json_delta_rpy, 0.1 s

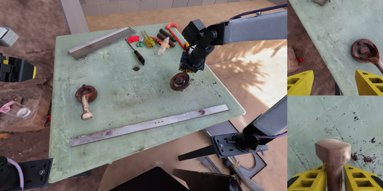R 355 -272 58, 30 -4 -95, -33 -94 -7, 21. L 268 329 197, 54 -21 -82, -34 -94 1, 55. Camera -35 17 481, 52 -12 -85, -14 -99 6

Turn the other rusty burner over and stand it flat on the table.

{"right": {"position": {"x": -1.6, "y": 6.4, "z": 4.2}, "rotation": {"roll": 0.6, "pitch": -1.3, "yaw": 3.9}, "grip": 0.00}}
